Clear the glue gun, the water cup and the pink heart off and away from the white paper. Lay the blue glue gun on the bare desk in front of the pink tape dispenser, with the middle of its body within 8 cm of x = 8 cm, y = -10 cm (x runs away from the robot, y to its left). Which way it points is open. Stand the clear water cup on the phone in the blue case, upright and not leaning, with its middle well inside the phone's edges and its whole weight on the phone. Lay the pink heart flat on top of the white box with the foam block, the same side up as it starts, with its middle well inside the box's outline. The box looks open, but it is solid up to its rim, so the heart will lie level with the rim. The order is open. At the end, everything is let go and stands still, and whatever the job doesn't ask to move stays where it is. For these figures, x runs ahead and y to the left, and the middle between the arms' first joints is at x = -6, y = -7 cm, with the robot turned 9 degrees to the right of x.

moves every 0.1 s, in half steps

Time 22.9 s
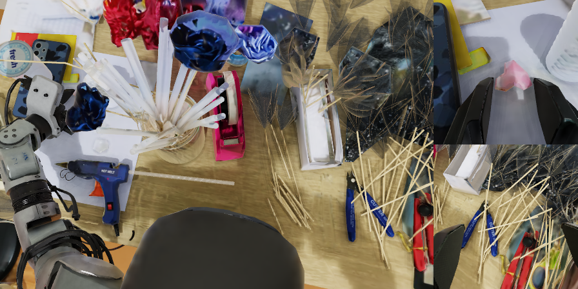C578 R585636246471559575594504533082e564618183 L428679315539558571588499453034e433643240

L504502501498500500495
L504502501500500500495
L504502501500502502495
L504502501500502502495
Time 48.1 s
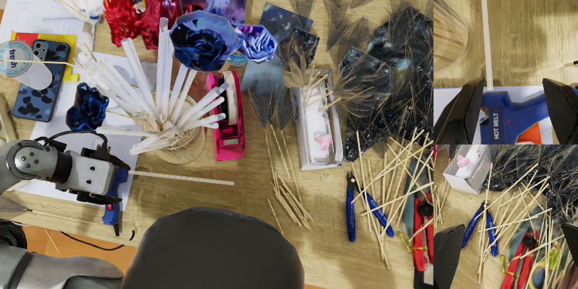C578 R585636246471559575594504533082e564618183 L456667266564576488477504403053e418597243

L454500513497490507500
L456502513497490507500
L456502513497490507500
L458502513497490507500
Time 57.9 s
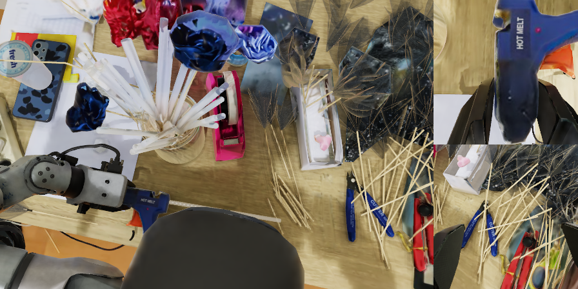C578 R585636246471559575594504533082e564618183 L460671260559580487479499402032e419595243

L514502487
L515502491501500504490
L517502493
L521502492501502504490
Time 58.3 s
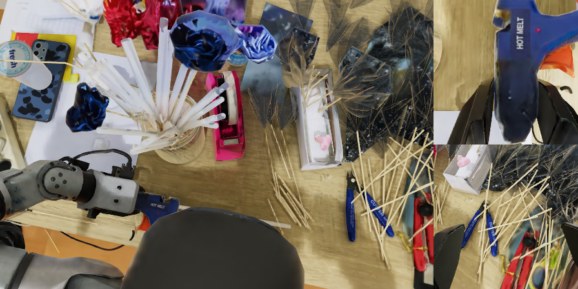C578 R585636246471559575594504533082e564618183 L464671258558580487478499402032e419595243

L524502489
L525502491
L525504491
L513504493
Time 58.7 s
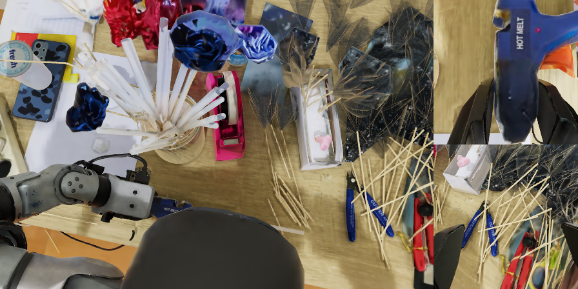C578 R585636246471559575594504533082e564618183 L470671256558580486477500403032e418597243

L512504498499500504490
L516504501
L524504499
L524506497
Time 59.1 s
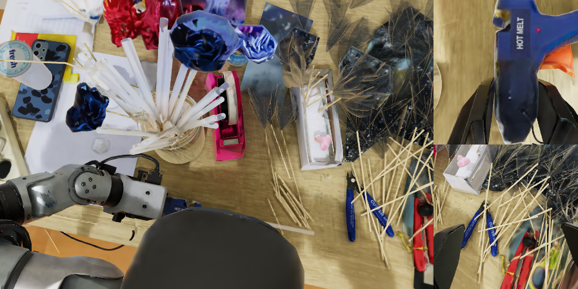C578 R585636246471559575594504533082e564618183 L475672257558580487477501403032e418601244

L524506497499500504490
L522506498
L516506497
L516506499497500505490
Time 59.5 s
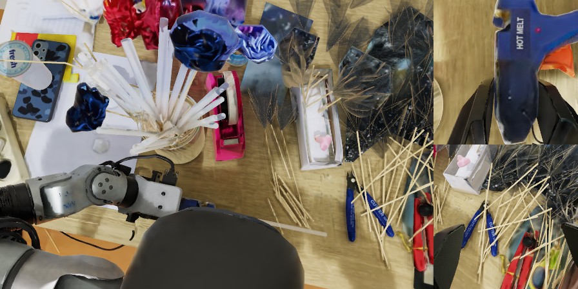C578 R585636246471559575594504533082e564618183 L480672256558580486476501403032e418607245

L520504500
L522506500
L520508498
L520508498
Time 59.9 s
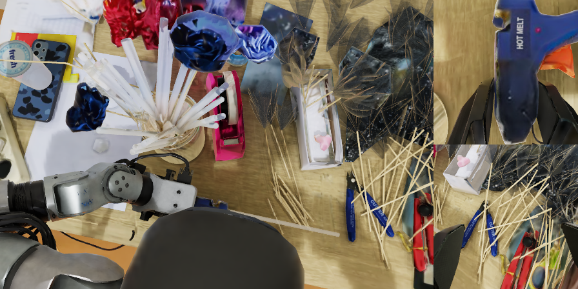C578 R585636246471559575594504533082e564618183 L485672257558580486475501403032e419613247

L520508498497500505490
L512508498
L509510496
L509510496
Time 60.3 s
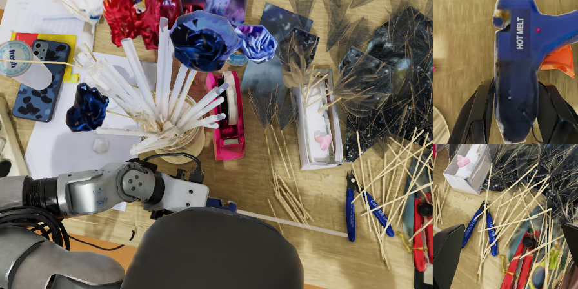C578 R585636246471559575594504533082e564618183 L490673257558580485475500403032e422619250

L514510497
L510510498
L508510498
L506508501
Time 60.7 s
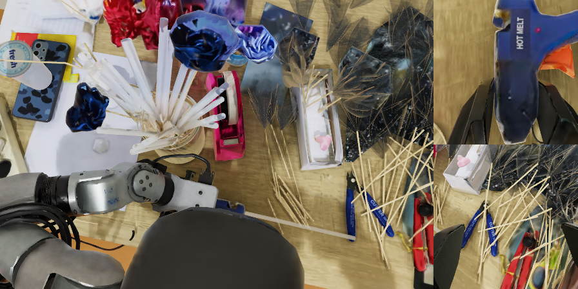C578 R585636246471559575594504533082e564618183 L494673256557580484474499403032e424623252

L506508501
L506508501
L502508502
L500510500498500502490
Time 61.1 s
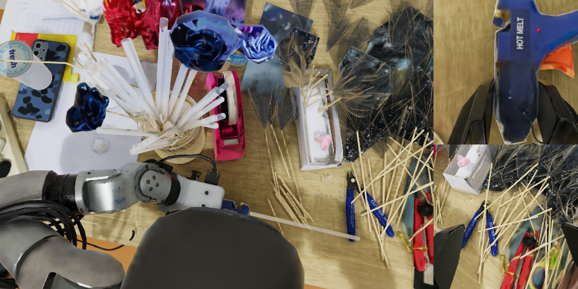C578 R585636246471559575594504533082e564618183 L495674256557581484474499404032e426625254

L498512500
L500514502
L502512502
L502512502
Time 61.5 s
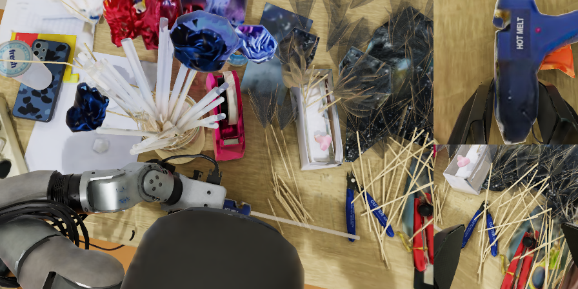C578 R585636246471559575594504533082e564618183 L496676257557581484473499404032e427626254

L500510500
L498512500
L498512500
L496514501
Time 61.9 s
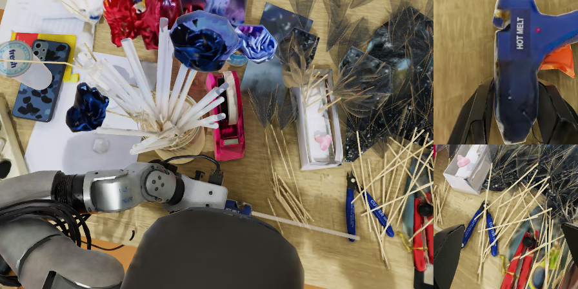C578 R585636246471559575594504533082e564618183 L497677257557581484473499404032e427627254

L496512499
L496510499
L498508498
L496506499
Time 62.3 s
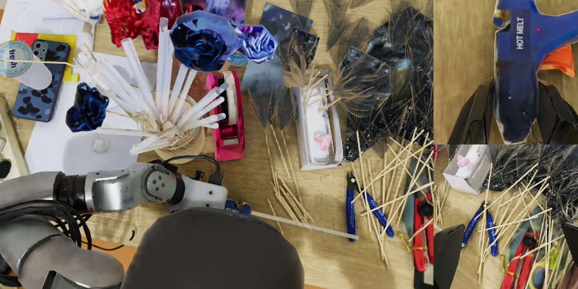C578 R585636246471559575594504533082e564618183 L497678257557581484473500404032e427628254

L496504499
L496504499
L496504499
L496504499
L496504499
L495504497
L495504497
L495504497
L496504499
L496504499
L496504499
L496504499
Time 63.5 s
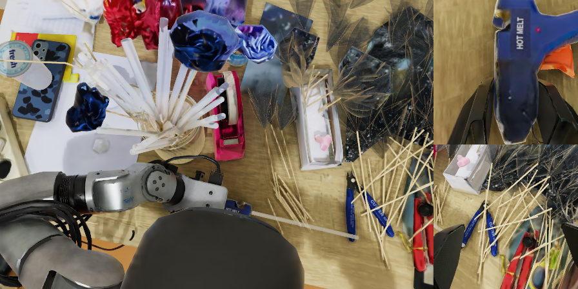C578 R585636246471559575594504533082e564618183 L497678257557581484473499404032e427628254

L496504499498498502519
L496502499498498500519
L496502499498498502514
L496502499
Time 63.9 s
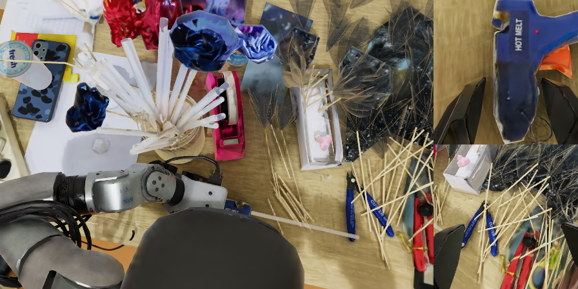C578 R585636246471559575594504533082e564618183 L496679257556581484474499404050e427628254

hold
hold
hold
L498490500
L500480500
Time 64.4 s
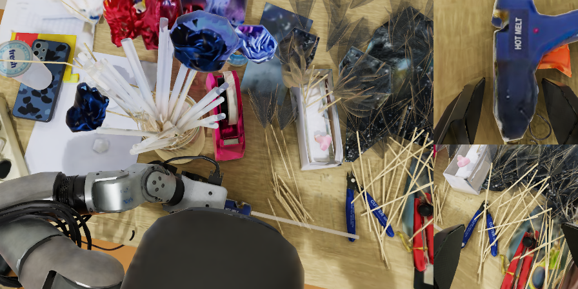C578 R585636246471559575594504533082e564618183 L496678257556581484474499404050e427627254

L500472500
L498470500
L496468501
L498470500
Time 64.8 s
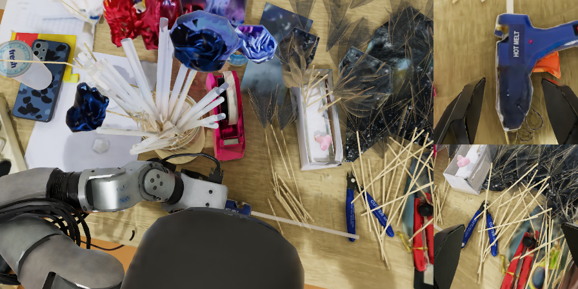C578 R585636246471559575594504533082e564618183 L497672257556581484474499404050e427626255

L498472498
L498474498
L496484501
L496492501
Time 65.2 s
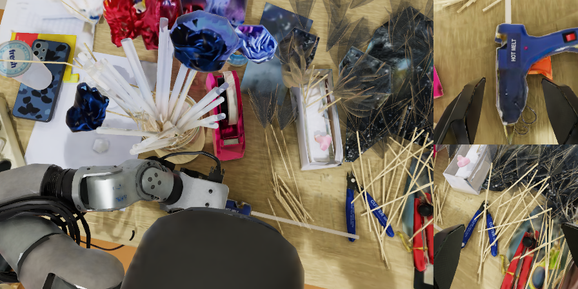C578 R585636246471559575594504533082e564618183 L497668256556581484474499404050e427624256

L496498503
hold
hold
hold
hold
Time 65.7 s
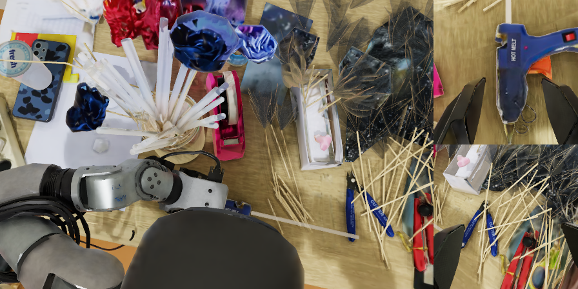C578 R585636246471559575594504533082e564618183 L496668256556581484474499403050e427624256

hold
hold
hold
hold
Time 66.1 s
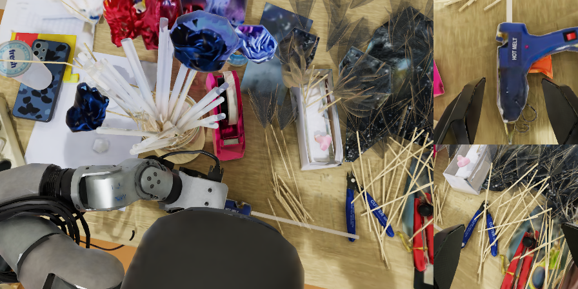C578 R585636246471559575594504533082e564618183 L496668257556581484474499403050e427624256

hold
hold
hold
hold
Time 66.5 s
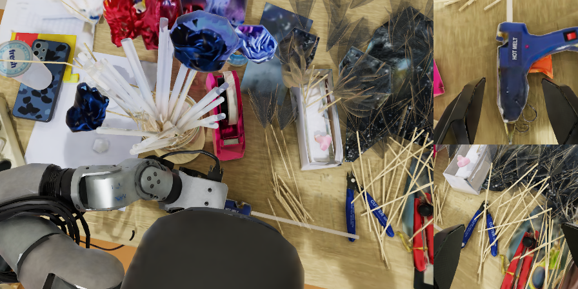C578 R585636246471559575594504533082e564618183 L496668257556581484474499403050e427624256

hold
hold
hold
hold
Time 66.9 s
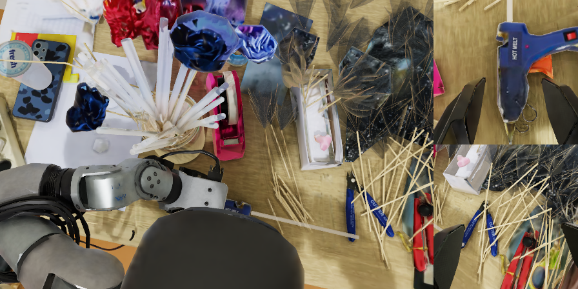C578 R585636246471559575594504533082e564618183 L496668257556581484474499403050e427624256

done
